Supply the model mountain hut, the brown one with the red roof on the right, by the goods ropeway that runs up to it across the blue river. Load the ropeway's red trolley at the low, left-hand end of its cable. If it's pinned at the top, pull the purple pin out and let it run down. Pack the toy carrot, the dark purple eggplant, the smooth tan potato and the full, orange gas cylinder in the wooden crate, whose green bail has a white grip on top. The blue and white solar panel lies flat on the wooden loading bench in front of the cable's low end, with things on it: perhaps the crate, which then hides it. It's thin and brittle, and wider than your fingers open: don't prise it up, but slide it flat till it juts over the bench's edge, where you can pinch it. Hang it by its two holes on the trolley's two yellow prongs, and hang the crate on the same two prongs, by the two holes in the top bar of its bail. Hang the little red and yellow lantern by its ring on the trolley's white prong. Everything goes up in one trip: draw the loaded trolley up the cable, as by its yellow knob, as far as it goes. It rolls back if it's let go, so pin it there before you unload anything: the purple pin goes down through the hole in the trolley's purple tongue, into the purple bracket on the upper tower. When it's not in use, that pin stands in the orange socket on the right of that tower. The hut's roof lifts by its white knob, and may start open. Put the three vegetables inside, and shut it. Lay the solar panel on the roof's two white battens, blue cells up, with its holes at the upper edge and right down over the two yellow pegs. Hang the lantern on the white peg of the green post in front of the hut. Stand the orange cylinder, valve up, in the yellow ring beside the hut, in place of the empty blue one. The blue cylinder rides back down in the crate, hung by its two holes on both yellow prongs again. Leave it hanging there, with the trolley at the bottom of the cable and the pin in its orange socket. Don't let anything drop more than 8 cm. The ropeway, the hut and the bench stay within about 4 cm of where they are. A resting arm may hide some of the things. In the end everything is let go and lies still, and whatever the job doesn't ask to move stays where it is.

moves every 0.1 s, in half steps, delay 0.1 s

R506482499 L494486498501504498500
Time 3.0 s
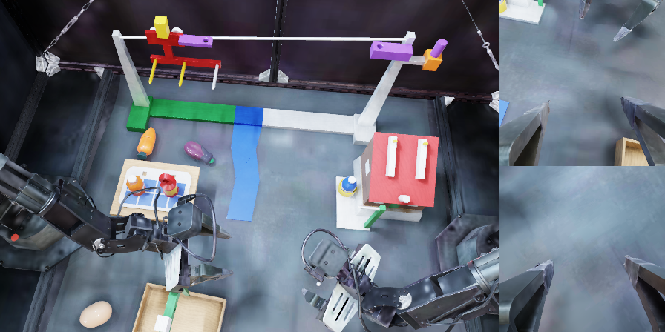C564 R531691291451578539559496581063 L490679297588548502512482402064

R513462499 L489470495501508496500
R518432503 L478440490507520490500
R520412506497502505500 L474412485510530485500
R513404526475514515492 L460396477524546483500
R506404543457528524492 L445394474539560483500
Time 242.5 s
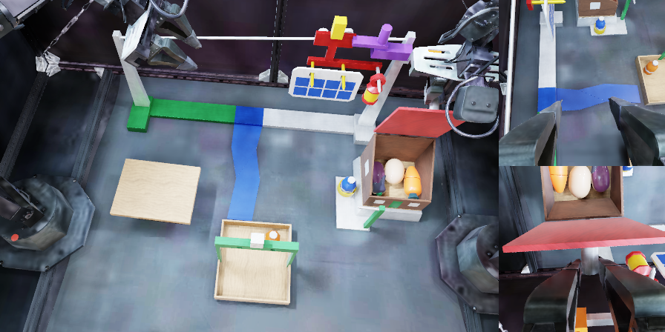C564 R580643349500600496401500514012 L476628369577564495495498400041

R490540416508496498500
R490550420508494498500
R491562425508496498500
R490570430508496496500
R491580440508496496500
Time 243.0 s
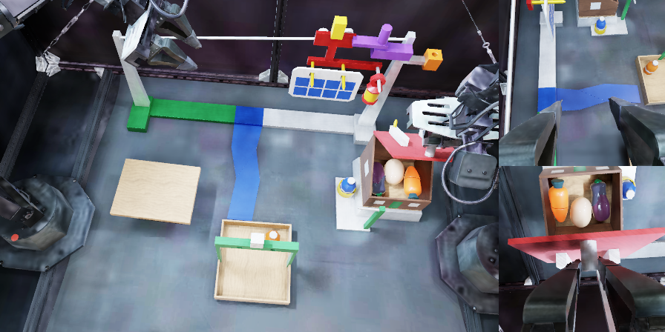C564 R578651332500600506401499514013 L476628369577564495495498400041

R492588445508494496500
R491596457508494496500
R491600467509496497500
R495598479508496496500
R495592489508496496500
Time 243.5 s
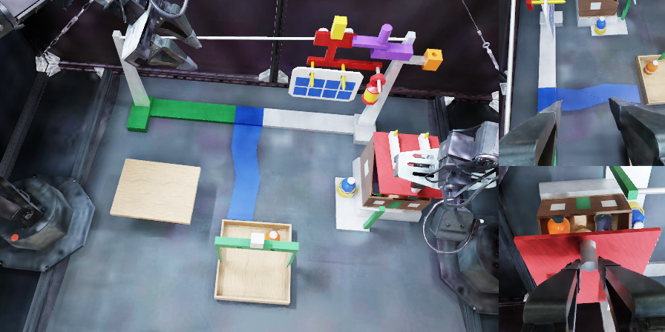C564 R577668323501599514401499513013 L476628369577564495495498400041

R495576497505496496500
R496564499505496496500
R497554501
R496550502
R496536499
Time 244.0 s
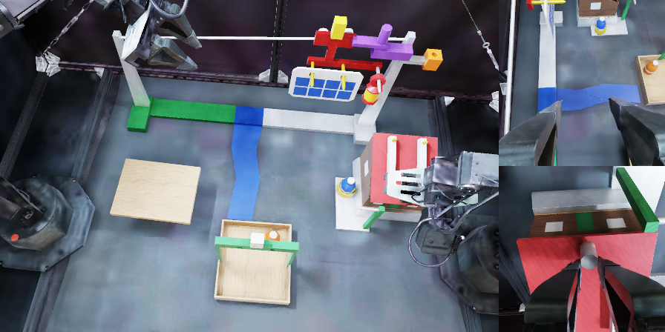C564 R577679322501598518401498513012 L476628369577564495495498400041

R497526498
R498518496499498497523
R498516496499498497523
R501516498501498496515
R506516502
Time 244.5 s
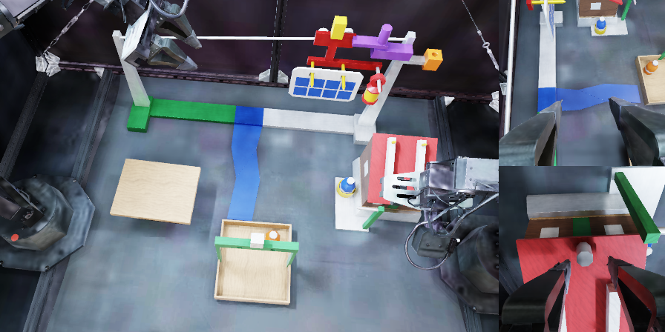C564 R576682322500598519401497511032 L476628369577564495495498400041

R506514502
R506514502
R506514502
R505514503
R505514503
R505514503
R505514503
R505514503
R505512503
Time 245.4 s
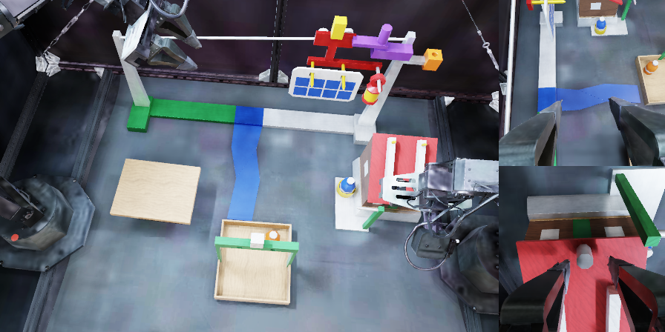C564 R576683322500598519401498511033 L476628369577564495495498400041

R503508502
R502504501
R502504501
hold
R502502501
R502502501
R502502501
R502502501
R502502501
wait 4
R502484497 L515510493496504502500
R501466491 L528522491495506504500
R497436486501502503500 L555544480493508507500
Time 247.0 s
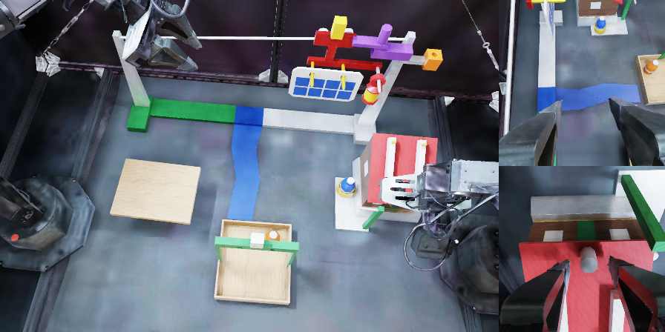C564 R577683322503598519401501511033 L477630369576564494495497400041

R494416484 L577554470492510509500
R498414489505522521500 L598572463493508510500
R502420497513544534500 L611582460496506509500
R507432505516566543500 L619588458500502507506
R509440508516576543500 L621590455503500507506
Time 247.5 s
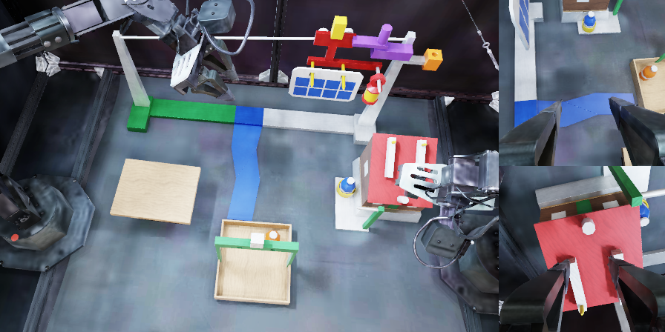C564 R578669321496597524406488531033 L495645363571569487490491401042

R510448510515580545500 L622590458505496503506
R510450510515580545500 L622588458506496502500
R508452510513580548500 L622586458508496498500
R506454509511580551500 L622586458509496497500
R505454511508578555500 L620582457511498495500
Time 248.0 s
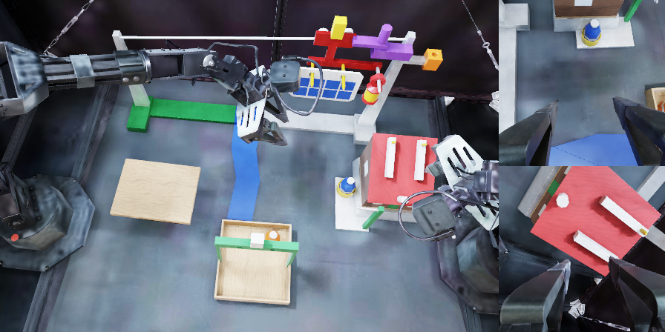C564 R581659325486590541453457578033 L521667354568573490494493400049

R505454511509576557500 L619580458509498494500
R506454512507574561500 L606568466507500493505
R506454509506572562500 L591558473506502495505
R508454510502568564500 L567538483503502495500
R508456510499566568500 L549522493
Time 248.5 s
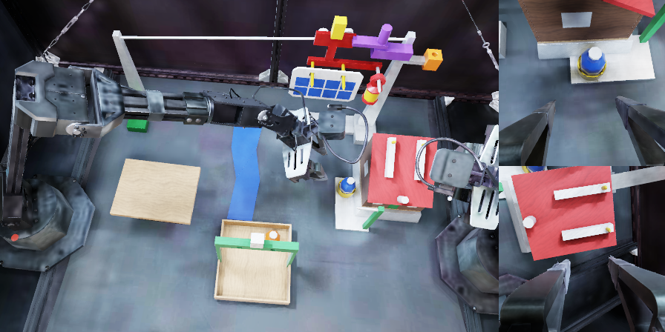C564 R584649328478579556528450582033 L542687346569572494494497400053

R511454512497564571500 L528500498
R511454512494560571500 L517488497
R511456512493548563500 L511480498
R511460512493538556500 L509480497
R506468509495526543500 L508480496
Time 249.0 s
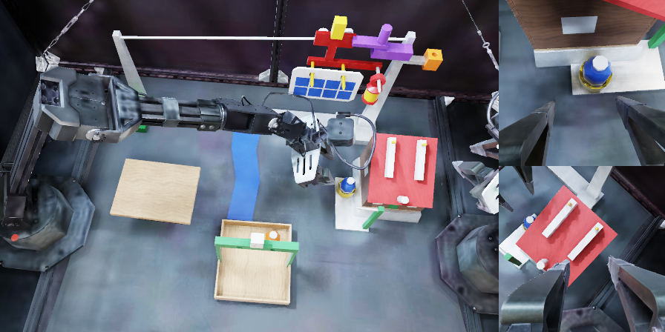C564 R589640331468568565581485556033 L546690346569572494494498400053

R504472508496516531500 L508482496
R501482506499508516500 L508482496
R499488504502504508500 L508482496
R496490502 L508480496
R496492502 L508480496
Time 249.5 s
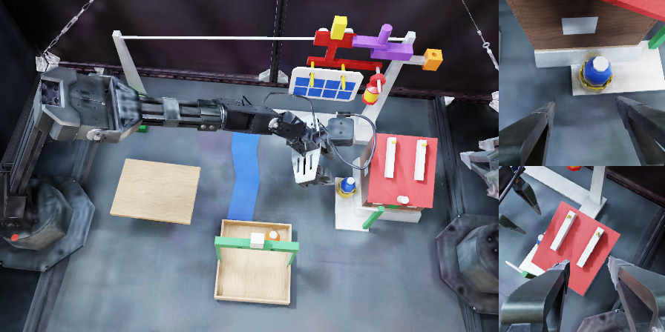C564 R591637332463565567588501547033 L546690346569572494494498400053

R496492502 L508480496
R496492502 L506482499
R496492502 L503486499
R494492501 L503488499
R496492502 L501488498
R496492502 L503488499
R496492502 L503488499
R496492502 L503488499
R496492502 L501488498
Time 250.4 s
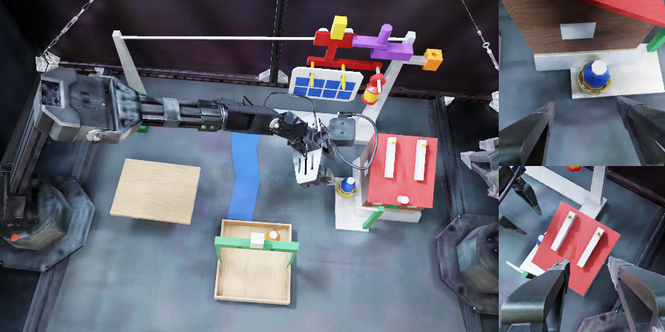C564 R591637332463565567588501547033 L547690346569572494494498400053

R494494501 L503488499
R496494499 L503488499
R497496501 L503488499
R496496499 L501488498
R497496501 L503488499
R496496499 L501488498
R496498499 L501488498
L501488498
L501488498
L501488498
L501488498
L502490501
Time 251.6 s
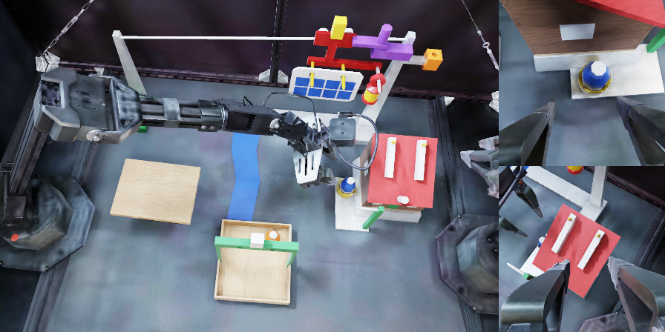C564 R591636332463564567588501548033 L547690346570572494494498400053

L500490500
L500494500
hold
hold
hold
hold
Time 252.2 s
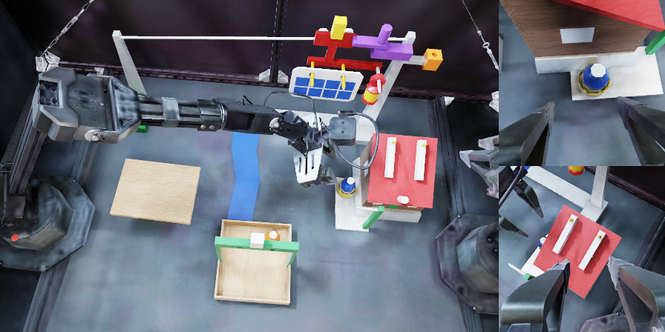C564 R590636332462564567588501548033 L547688346570571494494498400053

hold
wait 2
L507508490500498500500
L515516481500494500500
L526526477502496501495
L533536477502498501495
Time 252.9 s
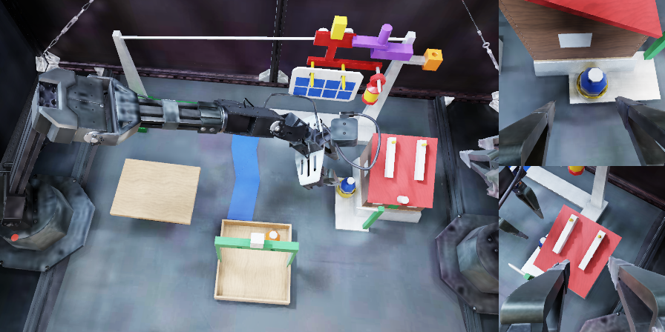C564 R590636332462564567588501548033 L548688345571571496496498400053

L534550487
L534552497
L529550501
L527546504
L515534506
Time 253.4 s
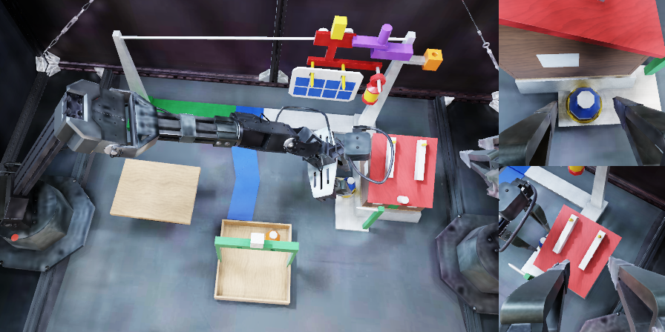C564 R590636332462564567588501548033 L555694341571570497497499400049

L508526503
L502520501
L502520501
L500522500
L502520501
L501520503
L501522503
L501522503
L501522503
L501520503
L501518503
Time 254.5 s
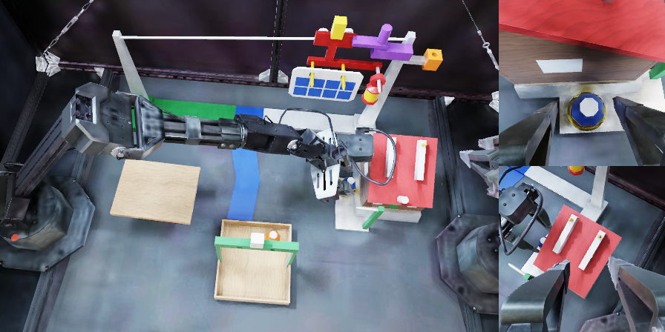C564 R590636332462564567588501548033 L557695341571570497497499400049

L499516502
L499508502
L501506503
L501506503
L501506503
L499506502
L499506502
L499506502
L499506502
L499506502
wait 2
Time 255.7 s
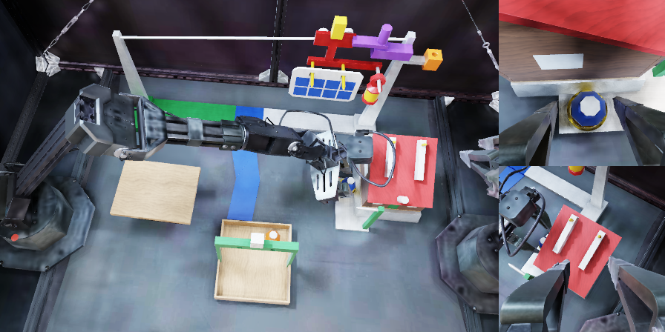C564 R590636332462564567588501548033 L556697341571571497497499400049

hold
L500500500500500500493
L499500502500500500493
L500500500500500500486
L500502500499500502486
L500502500499500502486
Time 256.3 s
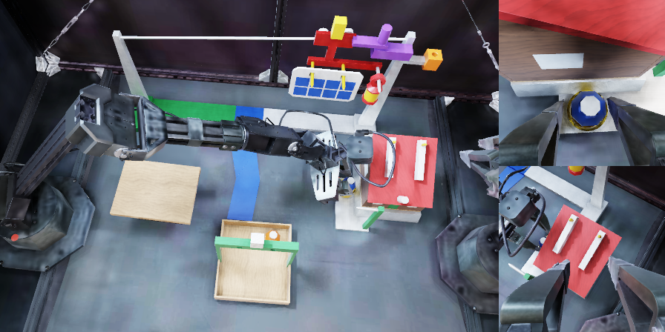C564 R590636332462564567588501548033 L556697341570571497497499400035

L500500500500500500486
L500500500500500500486
L500500500500498500486
L500500500500500500493
L499500502500500500493
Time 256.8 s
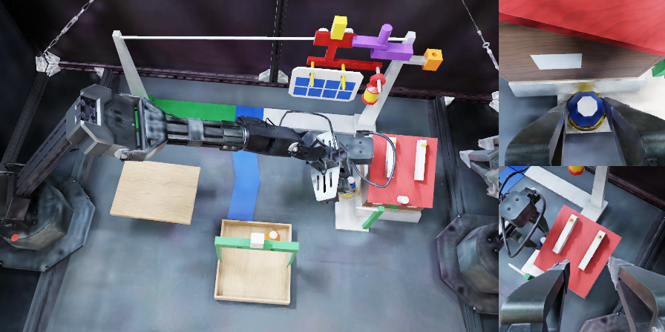C564 R590636332462564567588501548033 L557697341570571497497498400028

L499500502500500500493
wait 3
L499486502
L501470503
L497454501
L497438501
L488430499502504497490
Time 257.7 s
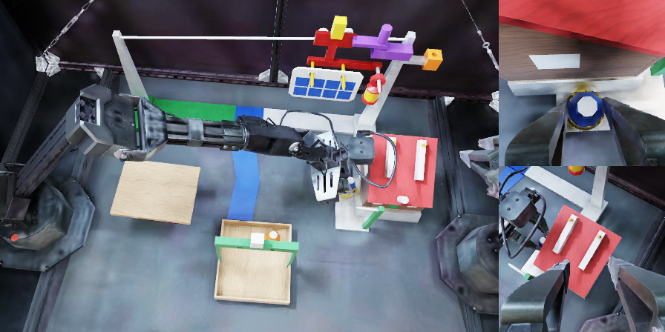C564 R590636332462564567588501548033 L556697341569572497497498400028

L478426497501506496490
L459444493499516497490
L442462492498524499490
L422470493498536499490
L409474491497546498490
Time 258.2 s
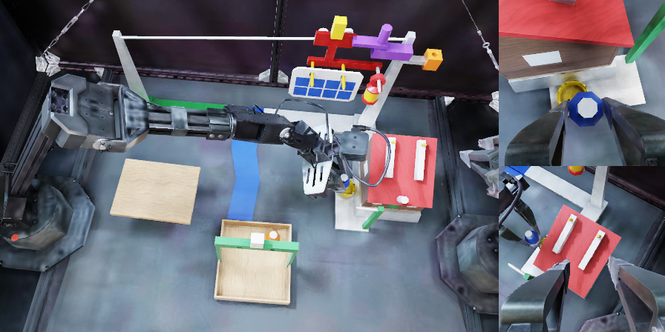C564 R590636332462564567588501548033 L549688338568572488482500402028

L392476484494564498490
L382478477493578500490
L379478475492586502490
L380480470493590503490
L382482460493592503490
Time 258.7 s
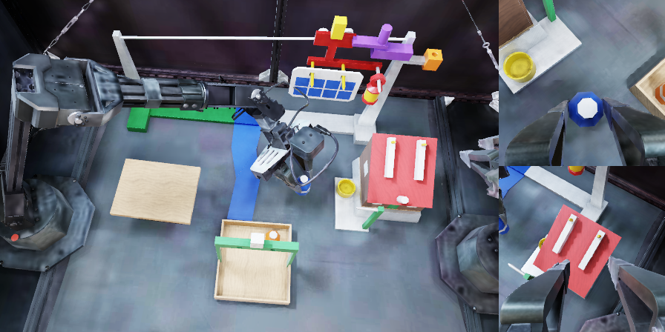C564 R590636332462564567588501548033 L528686336551571452432500427028

L385482455494594501490
L398482437496592499490
L405490422496588502490
L429502412497570505490
L450510407497554505490
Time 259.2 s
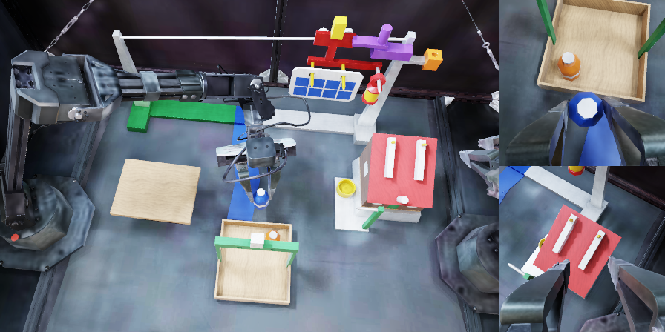C564 R590636332462564567588501548033 L509683327514570430402500480028

L469522425498530503490
L479530446498514503490
L481540460497506505490
L484544467497502505490
L487550469497502505490
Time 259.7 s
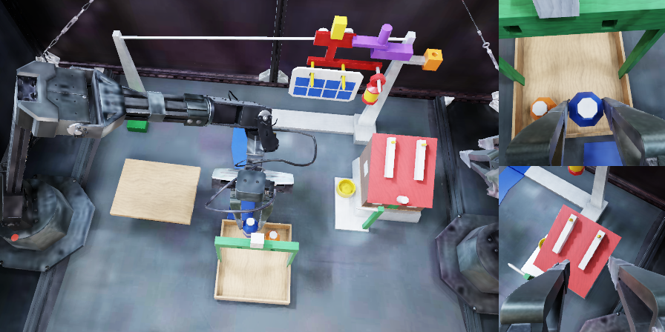C564 R590636332462564567588501548033 L504687312497570429400500504028

L487552466497502505490
L487548469495502507490
L487544474495500507490
L488528479495500507490
L487518486497500505490
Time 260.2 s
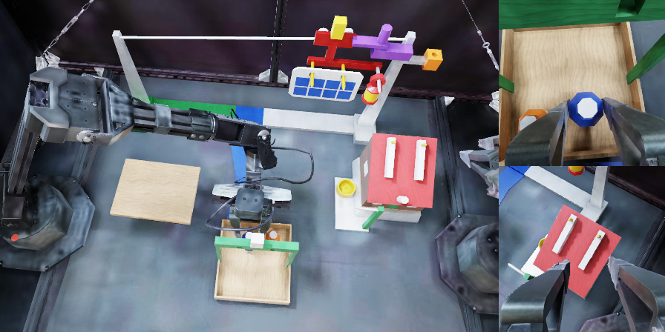C564 R590636332462564567588501548033 L504695308497570429400500504028

L486510488497502505519
L486508488497502505519
L488508489494502505513
L488508489494502505500
L487506491495502507500
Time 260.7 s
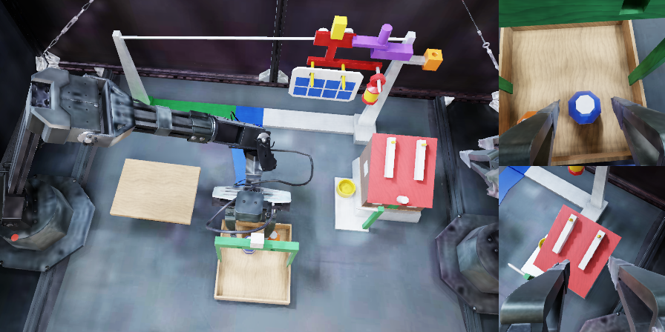C564 R590636332462564567588501548033 L504696307497570429400500504045

L487504491497500505500
L488506492
L488506492497500505500
L488502492497500505500
L488504492497502505500
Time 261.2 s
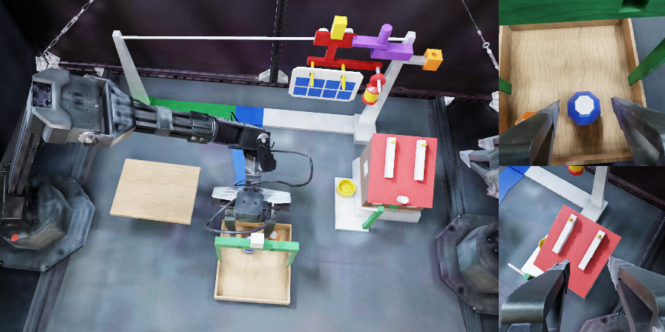C564 R590636332462564567588501548033 L504696307497570429400500504045

L488504492497502505500
L487504491497500505500
L488504492497500505500
L488504492497502505500
L488504492497502505500
L488504492497502505500
L488502492497500505500
L488502492497500505500
L488502492497500505500
L488502492497502505500
L488502492
L488504492
L488504492497500505500
L488504492497500505500
L490502493
L488502492497500505500
L488502492497502505500
L488502492497500505500
L488502492497502505500
L488502492
L488504492497500505500
L488504492497500505500
L491490503
L491478516497500505500
L493460534
L500444553
L506434562
L510432563
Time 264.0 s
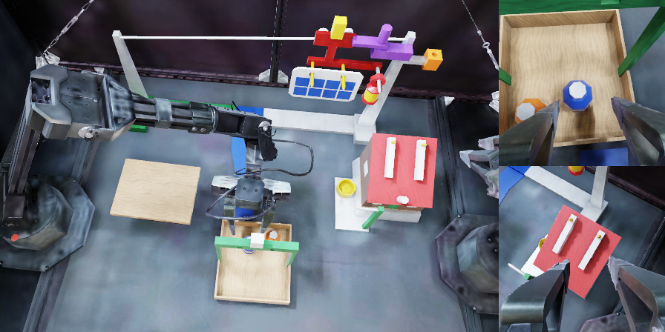C564 R590636332462564567588501548033 L503692313495569428400498505045

L539444563501498491500
L566458563501496484500
L569490545500494486505
L559510527500494490505
L536520501498498499500
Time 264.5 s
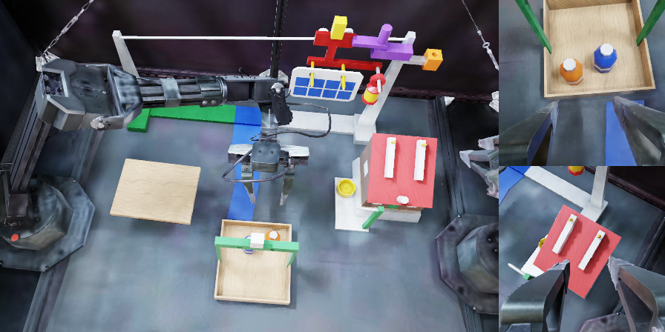C564 R590636332462564567588501548033 L514683325503571430400507503048

L517524483497498505500
L505516479495500507500
L500508483495500507500
L499502487
L498500492
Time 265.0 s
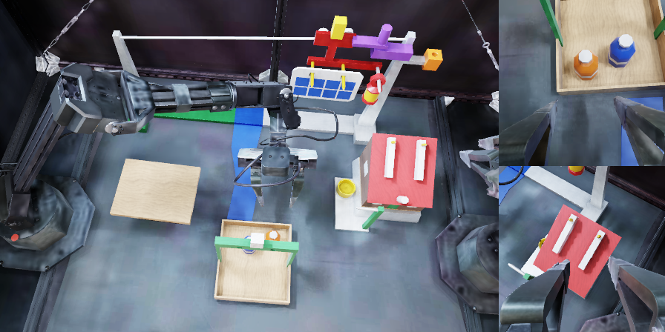C564 R590636332462564567588501548033 L518687325504571430400507502050

L498500492
L497500491
L497500491
L497500491
L497500491
L497500491
L497498493
L498498496
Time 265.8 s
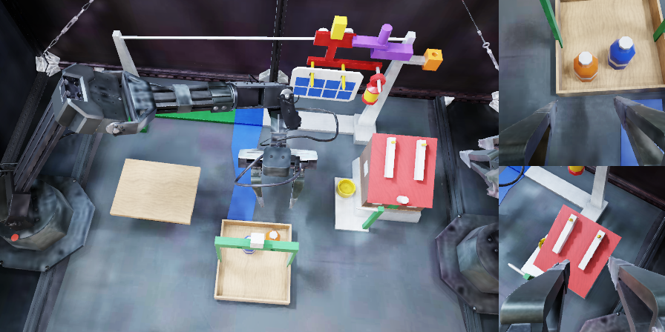C564 R590636332462564567588501548033 L518687324503570429400506502050

hold
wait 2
L500512486499502502500
L499524473498506503500
L498536457498508506495
L498542450498510506495
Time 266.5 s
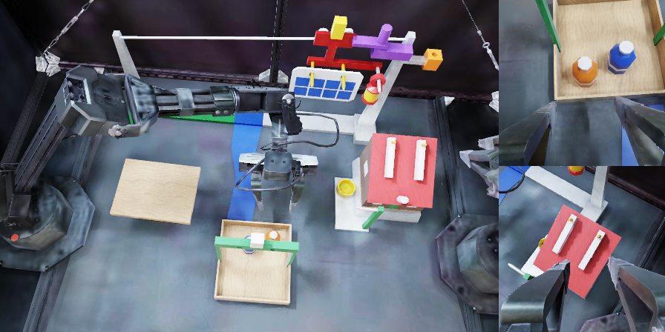C564 R590636332462564567588501548033 L517688322501570428400504503050

L497544452500506507500
L496542456500504507500
L494538467498500506500
L490536469497500508500
L490524483
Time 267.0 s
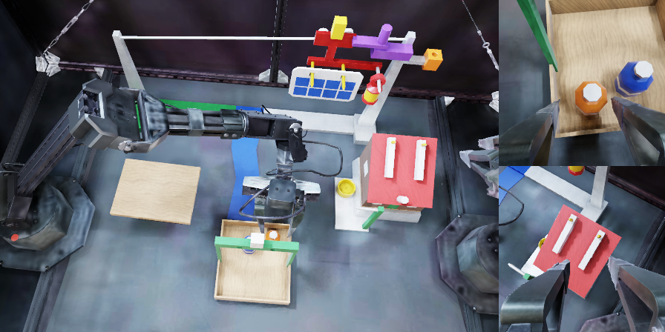C564 R590636332462564567588501548033 L518697312495569428400500507046

L491514492
L492512494
L491512496
L491512496
L491512496
L491512496
L491512496
L493510495
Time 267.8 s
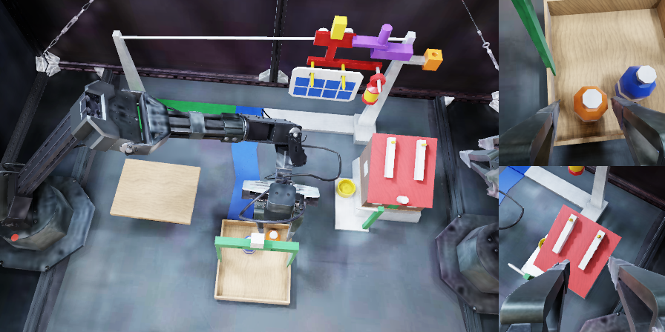C564 R590636332462564567588501548033 L518698311494568427400499507045

L495510497
L495510497
L495508497
L495508497
L495508497
L495508497
L495508497
L497506498
L497506498
L498504499
hold
L499500502500500500491
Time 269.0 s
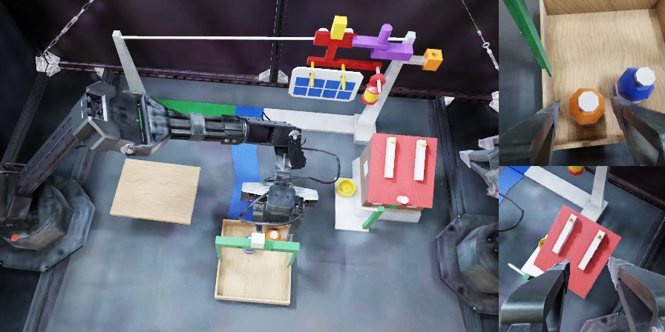C564 R590636332462564567588501548033 L517699310493568427400498507045

L499500502500500500491
L501498503501500498482
L501496503501500498482
L499496504501500498482
L501494503500500500482
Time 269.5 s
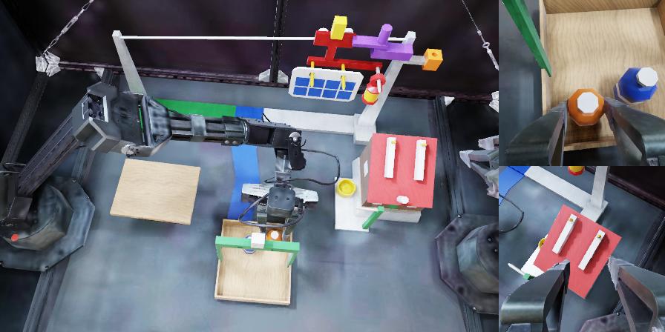C564 R590636332462564567588501548033 L517700310493569427400498507029

L501494503500500500491
L501494503500500500491
L499496504500500500491
L499496504
L499496504
L499496504
L501494503
L499496504
L499496504
L499496504
L499496504
L501494503
L501494503
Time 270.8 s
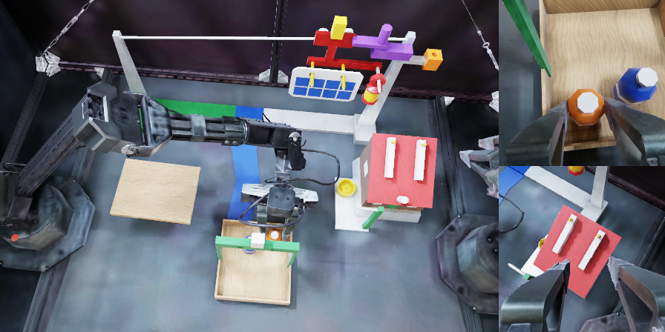C564 R590636332462564567588501548033 L517700310493568427400497507028

L502496504
L502496504
L502494504
L502494504
L502496504
L502496504
L502496504
L502496504
L502496504
L502496504
L503496502
L503496502
L503496502
L503496502
L503476507
L503458509
L506432516
L513408524502500494490
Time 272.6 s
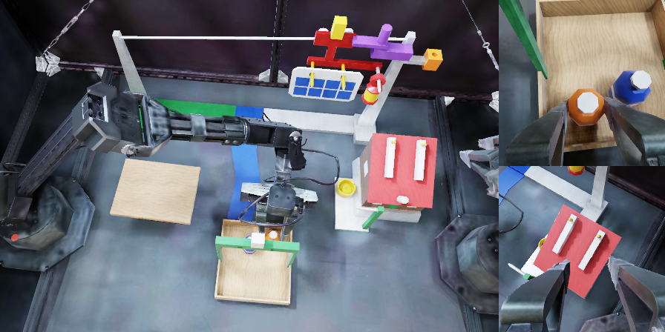C564 R590636332462564567588501548033 L516698310491568427400495508028

L541410543512480494490
L564426559521460495490
L584450565527434499490
L593462569530418502490
L595468570529408501490
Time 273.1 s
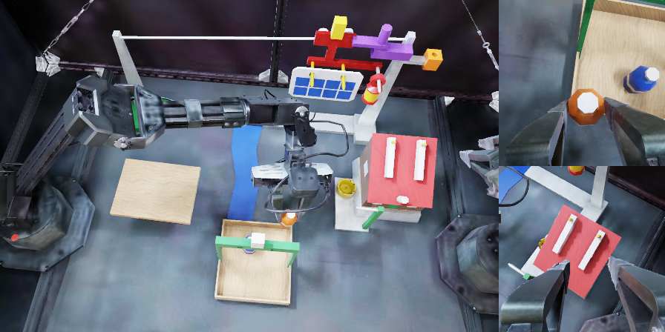C564 R590636332462564567588501548033 L525688319506576436403490479028

L594466568523404499490
L594464565516404494490
L596462562511404488490
L600460559505412482490
L603458559502420477490
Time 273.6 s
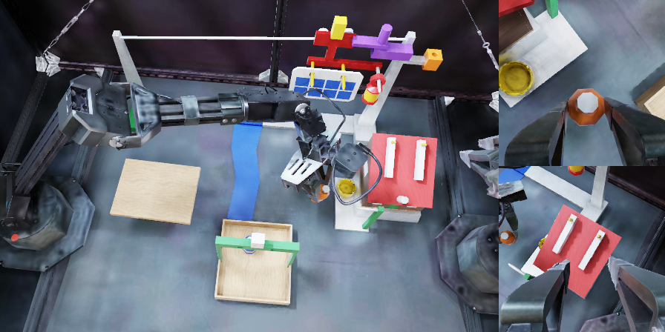C564 R590636332462564567588501548033 L542688333539585465445492417028

L588476549500444478490
L570502539501466481490
L548518521504486488490
L535520512503494492490
L521508505502498494490
